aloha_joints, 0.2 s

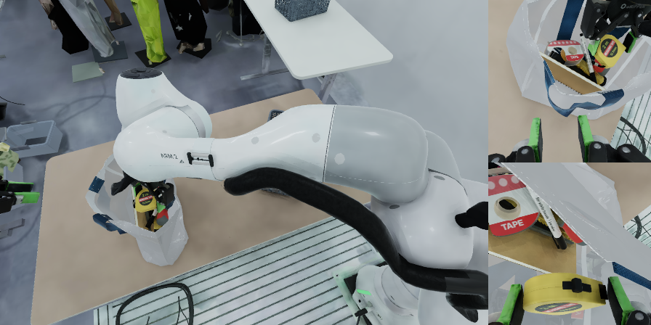R joints 38 30 13 -75 17 109 96, 429 183 203, -21 30 -93, -78 -62 -2, 70. L joints -47 -39 47 -125 -7 111 53, 467 381 339, 17 -57 -81, -85 -51 17, 33. Camera 133 20 774, 48 -17 -86, -35 -94 -1
[-0.815, -0.681, 0.822, -2.190, -0.126, 1.940, 0.930, 0.40, 0.658, 0.523, 0.231, -1.316, 0.289, 1.901, 1.676, 0.85]

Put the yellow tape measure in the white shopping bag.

[-0.815, -0.681, 0.822, -2.190, -0.126, 1.940, 0.930, 0.40, 0.660, 0.546, 0.231, -1.296, 0.291, 1.910, 1.674, 0.36]
